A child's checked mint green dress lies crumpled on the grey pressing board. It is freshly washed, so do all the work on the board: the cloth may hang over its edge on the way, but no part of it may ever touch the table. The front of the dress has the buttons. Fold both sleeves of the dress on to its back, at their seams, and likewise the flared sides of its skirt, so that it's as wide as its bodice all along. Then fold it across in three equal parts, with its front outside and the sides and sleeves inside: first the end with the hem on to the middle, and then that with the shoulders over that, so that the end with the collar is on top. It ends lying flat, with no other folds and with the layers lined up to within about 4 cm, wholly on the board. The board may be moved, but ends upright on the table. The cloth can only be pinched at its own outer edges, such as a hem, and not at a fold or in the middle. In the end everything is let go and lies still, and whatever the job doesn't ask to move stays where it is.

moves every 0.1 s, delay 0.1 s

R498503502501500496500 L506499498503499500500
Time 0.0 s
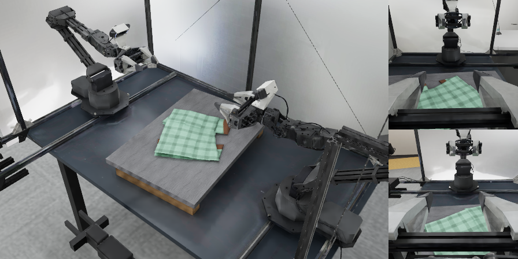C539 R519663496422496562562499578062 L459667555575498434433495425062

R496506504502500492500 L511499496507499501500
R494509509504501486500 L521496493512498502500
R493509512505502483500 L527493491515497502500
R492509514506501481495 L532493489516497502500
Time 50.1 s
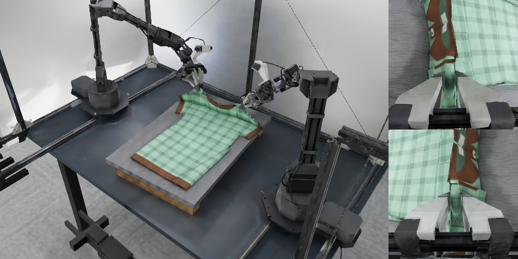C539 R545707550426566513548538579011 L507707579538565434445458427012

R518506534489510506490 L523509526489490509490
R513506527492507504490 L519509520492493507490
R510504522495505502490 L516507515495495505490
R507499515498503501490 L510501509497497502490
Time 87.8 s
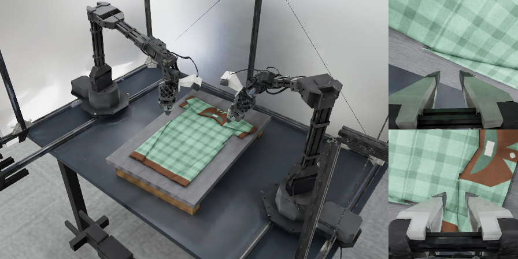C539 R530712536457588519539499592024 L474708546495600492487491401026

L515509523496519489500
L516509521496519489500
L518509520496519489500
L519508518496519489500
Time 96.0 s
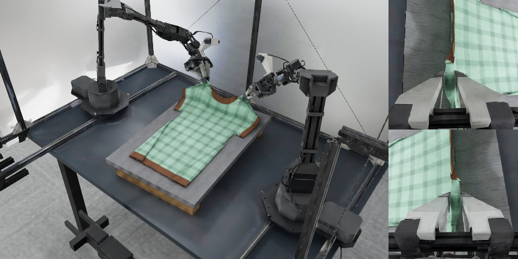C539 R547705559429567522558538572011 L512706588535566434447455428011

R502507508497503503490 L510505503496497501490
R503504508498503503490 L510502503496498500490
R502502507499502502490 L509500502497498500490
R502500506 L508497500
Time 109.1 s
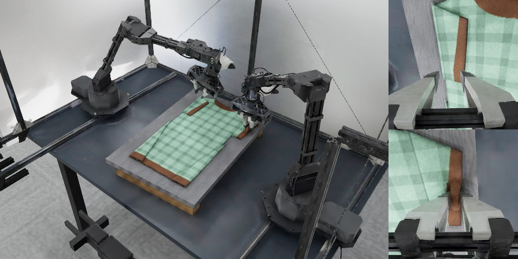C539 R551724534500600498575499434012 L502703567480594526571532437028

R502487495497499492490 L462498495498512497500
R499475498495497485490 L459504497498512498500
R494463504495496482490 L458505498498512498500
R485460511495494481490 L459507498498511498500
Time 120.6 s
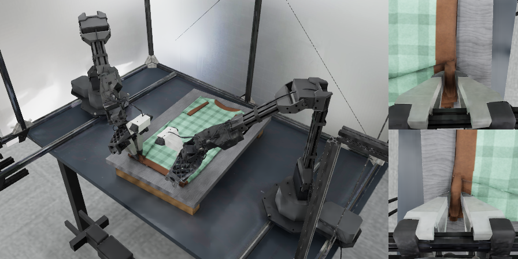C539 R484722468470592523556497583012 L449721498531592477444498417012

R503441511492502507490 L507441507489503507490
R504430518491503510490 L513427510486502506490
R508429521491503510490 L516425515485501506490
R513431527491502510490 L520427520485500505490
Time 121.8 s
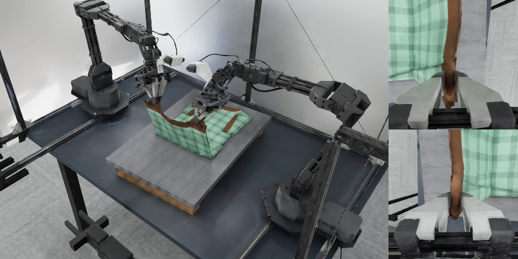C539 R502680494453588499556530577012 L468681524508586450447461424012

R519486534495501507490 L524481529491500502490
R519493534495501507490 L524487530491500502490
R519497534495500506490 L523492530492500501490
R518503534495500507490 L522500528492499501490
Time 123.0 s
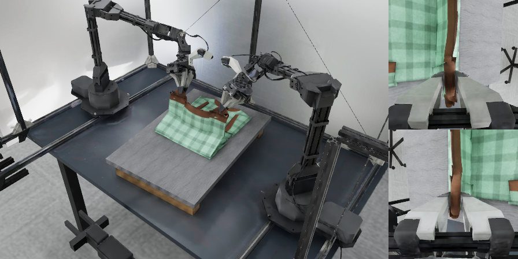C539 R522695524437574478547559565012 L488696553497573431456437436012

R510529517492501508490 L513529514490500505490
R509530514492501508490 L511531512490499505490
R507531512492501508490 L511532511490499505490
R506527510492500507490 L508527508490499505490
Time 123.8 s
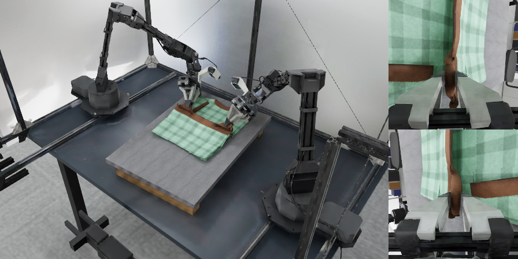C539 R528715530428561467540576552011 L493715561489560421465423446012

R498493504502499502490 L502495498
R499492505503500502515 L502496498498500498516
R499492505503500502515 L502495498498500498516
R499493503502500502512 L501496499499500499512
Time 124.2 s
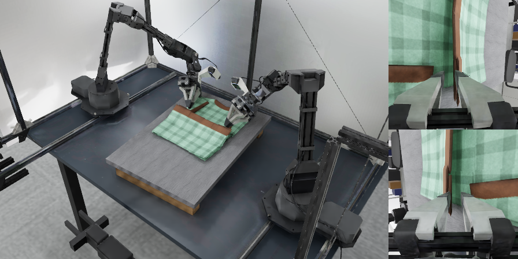C539 R527715530428560467539576552023 L493715560490559420465423447024

R499494503 L501497499
R500495502 L501497500
R500496501 L501497500
R500497501 L501498500
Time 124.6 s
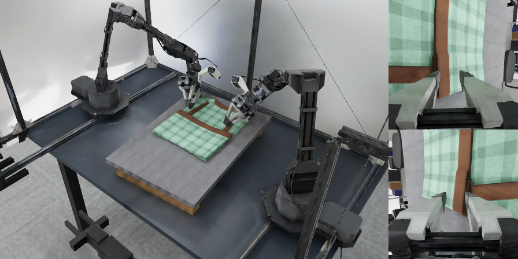C539 R527714531427560467538576553025 L493715560489559420465423447026

R504492502503501497500 L501492504503499498500
R508488503505502494500 L501487508507498497500
R513485510509504489500 L506484516512496494500
R517486515511505486500 L510483521516495492500
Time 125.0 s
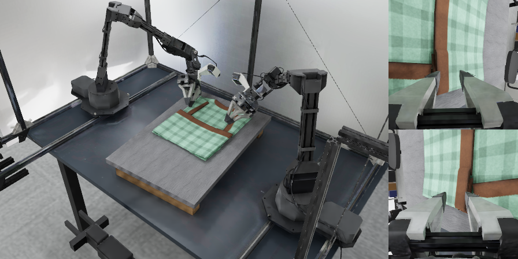C539 R529710532430566472543570556025 L493712562492564424465427442026

R518494522514506486500 L517490524518494489500
R518502527516507486500 L521497526519493487500
R518506530516507486500 L524501527519493487500
R518506531516507486500 L525501527519493487500
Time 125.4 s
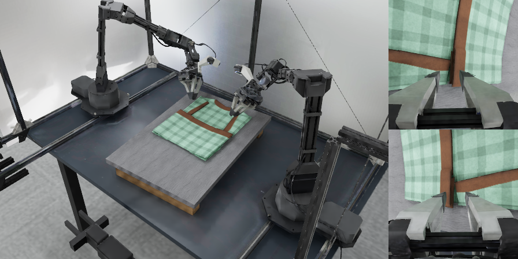C539 R535709540441580490558551564025 L499710571506579439462446425026

R517506530517507486500 L525501526519493487500
R516505530517507487500 L526499525519493486500
R514505529517506487500 L525500523518494486500
R512506524514505488500 L523499520516495487500
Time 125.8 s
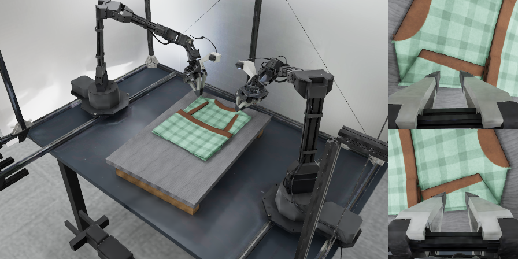C539 R542711551455588512569527567025 L506712580522588459462469413026

R508506517511504491500 L518498516513496490500
R507507513508504492500 L514499512511497491500
R506507510507504493500 L513499510509497492500
R505507508506503494500 L511499509508498493500
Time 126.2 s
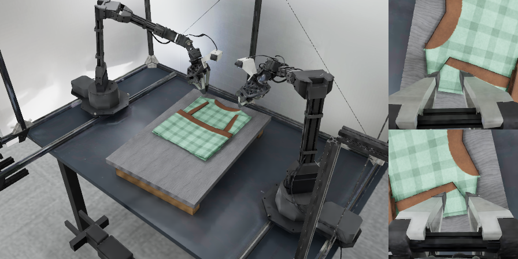C539 R546712558465590525574511566025 L511712585533590472464484408026

R503507507505502495500 L508500508507498495500
R503507505504502496500 L507500506506498495500
R501506503502501497500 L505499504504499496500
R501506502502501497500 L505500503504499496500
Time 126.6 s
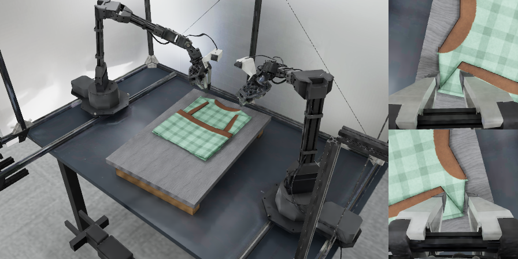C539 R547712561469590531576503565025 L513713587537590478465491407026

R502506503502502496500 L506500504505499496500
R501507504503502496500 L507500505506498496500
R500507502502501497500 L505500503504499497500
R499507499 L503500501
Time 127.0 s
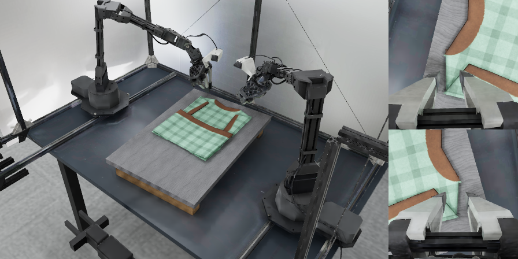C539 R548712563473589535577498564025 L515713589540590483467497406026

R498507498
R498506497
R498506497
R498506497
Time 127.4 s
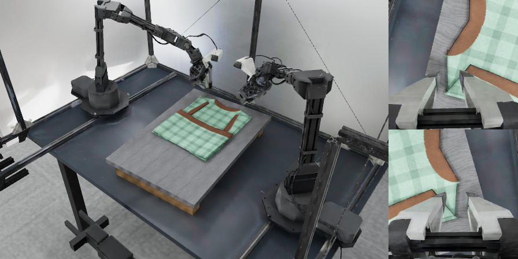C539 R548713563473590536577498564025 L515713589541590483467497406026

R498505498
R499504499
R500503499
R500503499
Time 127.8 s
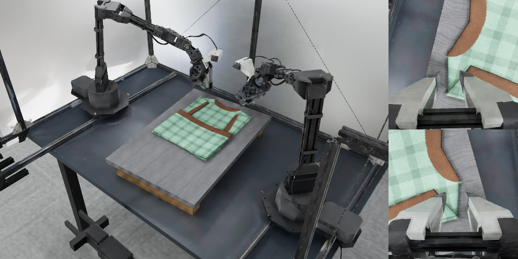C539 R548713562474590535577498564025 L515713589541590484467498406026

R500503500
R500502500
hold
hold
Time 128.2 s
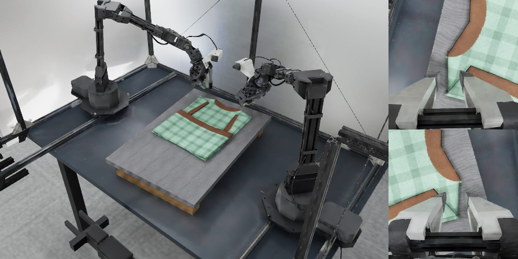C539 R548714562474590535577498564025 L515713589541590484467498406026

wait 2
R500506499500503500500 L501507498
R501513497500506500500 L503513497500499500500
R501517497500505500500 L502518497
R501516498500503500500 L501520498
R501514498 L501517499
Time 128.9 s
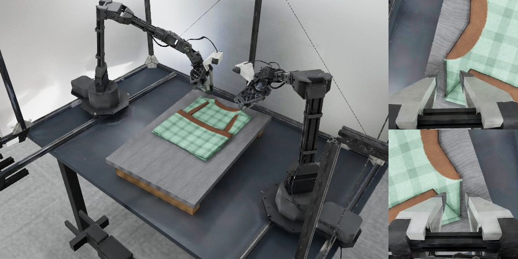C539 R548719561476590536580498559025 L516717588542589484468498405026

R501512499500502500500 L500515499
R500509500 L499513499
R500509499 L499512500
R500509499 L500512500
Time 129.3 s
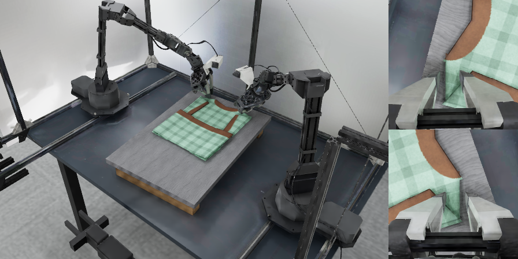C539 R548722561476590537581498558025 L516720588542589484468498405026

R499509500 L499513500
R500508500 L499510500
R501507499 L499507500
R502507499 L499505500
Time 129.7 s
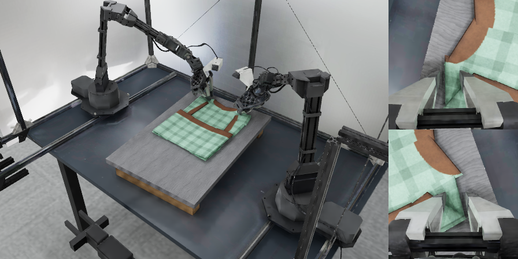C539 R548723561475589538582498557025 L516722588542589484468498405026

R502507498 L499505500
R502507498 L499505500
R502507498498500499474 L499505500500500501475
R502507498498500499474 L499504500500500501475
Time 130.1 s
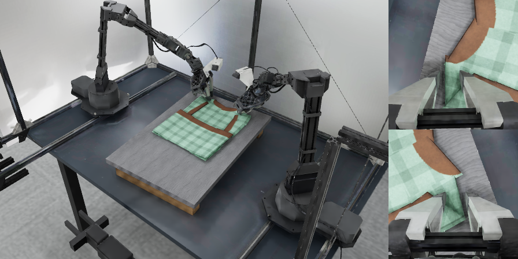C539 R547722562476589538582498558014 L516722588543589484468498405015

R503508497498500499486 L499504501500500501486
R503507498498500499487 L498504501500500502490
R503507498499500499487 L498503500500500501490
R503507498498500499487 L498503501500500501490
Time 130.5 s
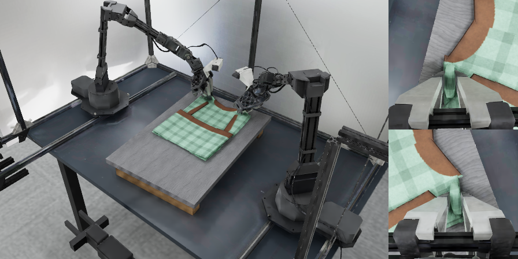C539 R548723562476589538582498557013 L516722588543589484468498405011

R503507498 L499503500
R503507497 L498503500
R503507497 L498503501
R503507498 L498503501
R503507498 L498503501
R502507498 L498503501
R502507498 L498503501
R502507497 L498503501
R502507497 L498503501
R502507498 L498503501
R502507498 L498503501
R502507497 L498503501
R502507497 L498503501
R502507498 L498503501
R501496497502499499490 L497493500501500498490
R501486495506498499490 L497484499503500495490
R499470493513495499490 L496466496505502488490
R496454492518493499490 L495450493506504482490
R492442489521492499490 L493436487507507479490
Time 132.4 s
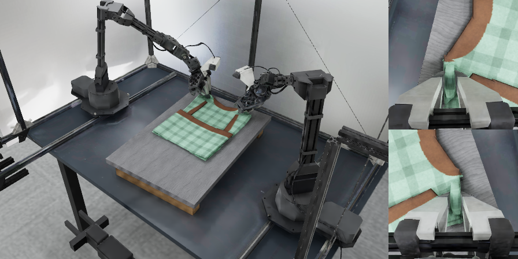C539 R548716560475585547579490560012 L514716587550586487466506406011

R488437485521491498490 L490431484508508478490
R483437478519491497490 L484431477508508481490
R480439473517491496490 L481433472508508484490
R477448469513492496490 L477442469507508487490
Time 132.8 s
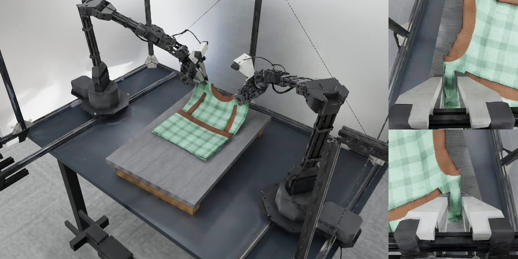C539 R542695553472573562572473564012 L509695580566575489460522411011

R476456467510493496490 L475450468507508489490
R477467468508494496490 L476461469506506492490
R479475470507495496490 L477468471505505493490
R479481471507496496490 L478474472505504493490
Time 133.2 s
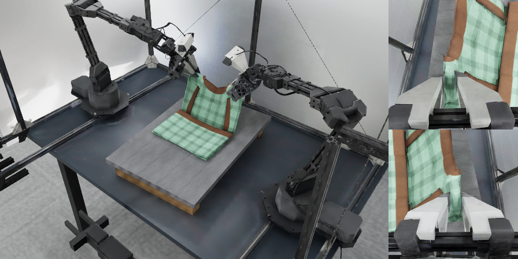C539 R533682541469568567566464566012 L500683568571570489456532416011

R479485470507496495490 L478476471505504493490
R478490469507495494490 L477482469506504493490
R477494469507495494490 L476486469506504493490
R477500470507496494490 L476493469506504494490
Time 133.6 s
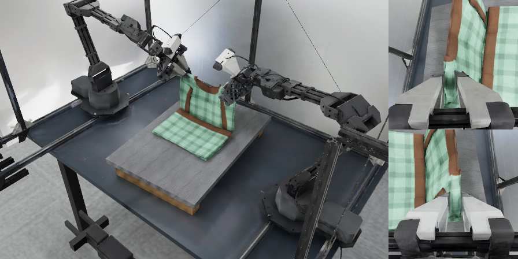C539 R524678530469564570561457566012 L492678557575566490454540421011

R477504470507496494490 L476498470506504494490
R478510471507496493490 L477505471506503495490
R479514472507496493490 L478510471506503495490
R480519474506496493490 L480516473507503495490
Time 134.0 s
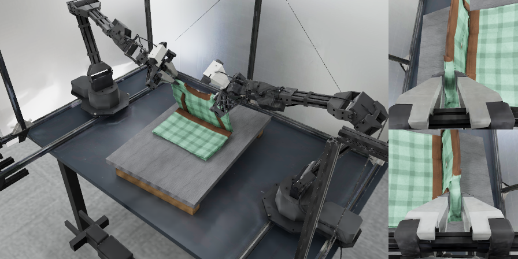C539 R516680519470561573556449565012 L483680547577563491453547426011

R481523476506496493490 L481520474507503495490
R482528478506496492490 L482523476508503495490
R483530480506496493490 L484525478508503495490
R484533482506497492490 L485527479508503494490
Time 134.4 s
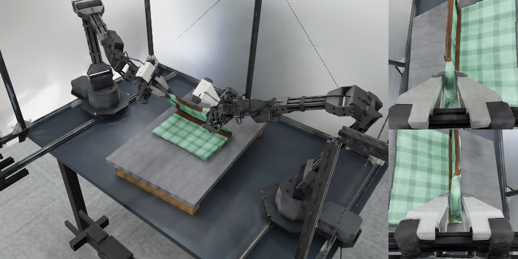C539 R509689510470559575550443565012 L476689538579560493452555432011

R485533483506497492490 L486529481508503494490
R487535484507496491490 L488530482509503494490
R489534486508496491490 L490528485509503495490
R493524492506498493490 L494519490506502496490
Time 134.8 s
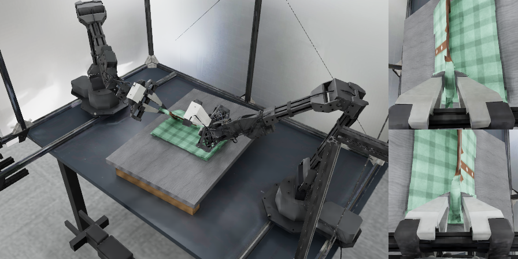C539 R504701503472557577543435563011 L471701531582557496452564440011

R495519495506498493490 L496515493505502496490
R497518497506499493490 L498514495505501496490
R497518497506499494490 L498513496505501496490
R497516497506499495490 L497511496504501496490
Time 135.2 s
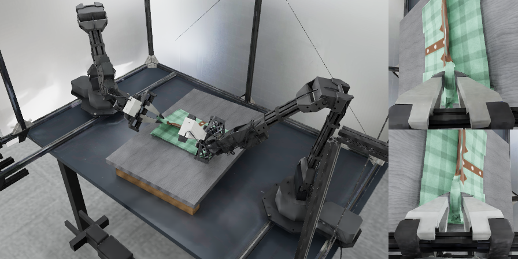C539 R502708501474554580537429560011 L469708529583555498453569446011

R498513498505499495490 L498508496503501497490
R499510499505499496490 L499505497502501497490
R500508500504499496490 L500504498502500497490
R500508500504499496490 L499504498502500497490
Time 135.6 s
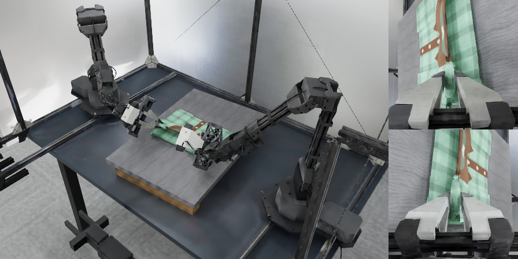C539 R502712500475552582533425558011 L468711528584554499453572450011

R499508499504500497490 L499504498502500497490
R499508499505500497490 L499503497501500497490
R500506500504500498490 L500500498500500497490
R500503501 L500498498
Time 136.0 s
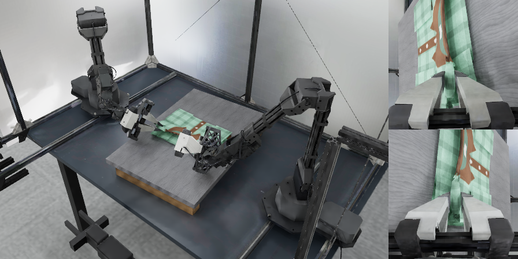C539 R501714499477550583531423555011 L468714528585553501454575453011

R501501501 L500497498
L500497499
L500497499
L500497499
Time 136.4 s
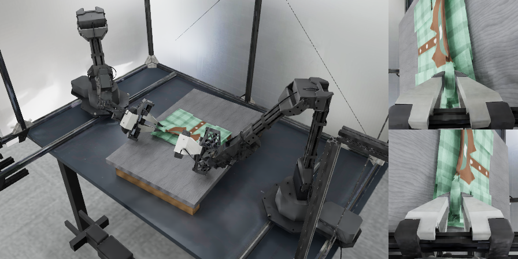C539 R501714499477550584531422555011 L468714528585552501455575452011

L500497499
L500498499
L500498500
hold
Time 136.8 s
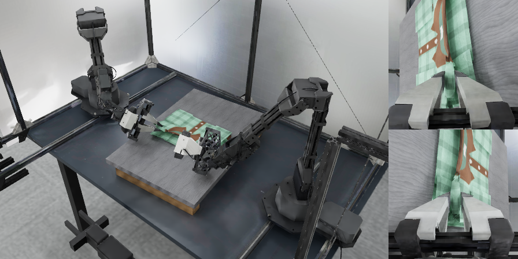C539 R501714500477549584531422554011 L468713528586551500455575451011

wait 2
R500500500500500499517 L500499500500500500518
R500500500500500499517 L500499500500500500518
R500500500500500500513 L500499500500500500514
hold
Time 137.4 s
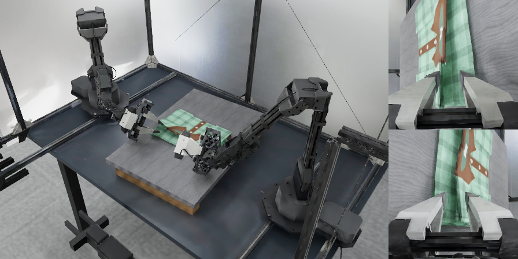C539 R501715499477549584531422554026 L467713528586551500455575452028

hold
hold
hold
R501495496497498500500 L497495500499501503500
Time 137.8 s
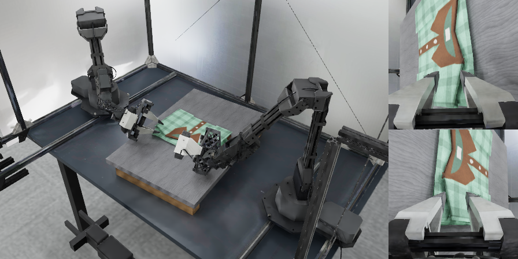C539 R501714499477549584530422554026 L467713528586551500455575451028

R502490492493496500500 L493490499498503506500
R508484488488497501500 L487484503495503511500
R512480486484498502500 L484481507493502515500
R519482490481502504500 L485484515491498517500
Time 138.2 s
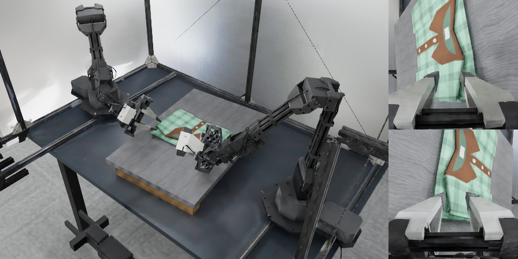C539 R503710495474559577526428564026 L464708528579561495445568451028

R524485494480506505500 L487488522490494517500
R526488497479508506500 L490492526490492518500
R525488496479508506500 L490492527490491518500
R524487496480509506500 L490492525490491518500
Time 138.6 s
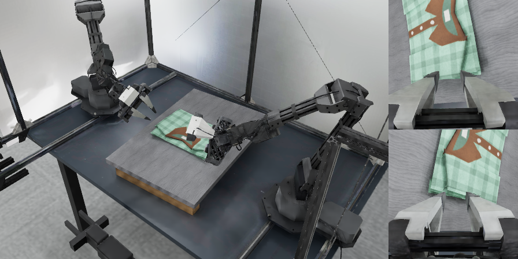C539 R513707493477575562532446577026 L460703537566575494438549439028

R522486496480509507500 L489492525490491517500
R522485496480508507500 L489492525490492517500
R522484497480508507500 L489493525490492518500
R520484497481509507500 L491493524490491517500
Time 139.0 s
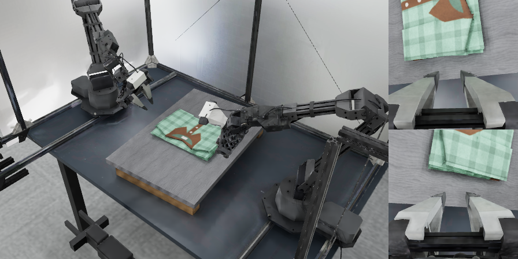C539 R523703491479587545542467585026 L456699546550586490436528428028

R517485497483508506500 L492494521491492516500
R511487498487506505500 L493497515493494512500
R508488499489505505500 L495498511494495510500
R506489500491504505500 L495499509495496509500
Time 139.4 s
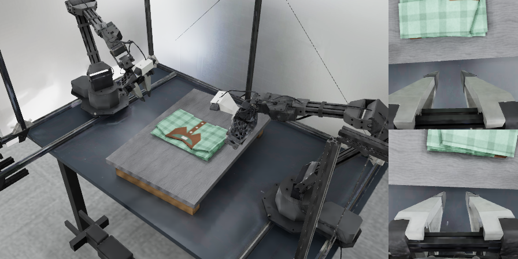C539 R530701490479593530549484585026 L453697553537592485439512421028

R505489501493503504500 L497499508496497508500
R503490502494503504500 L498499507497497506500
R502491501495502504500 L499499505497497505500
R502491502495502504500 L499499504497498505500
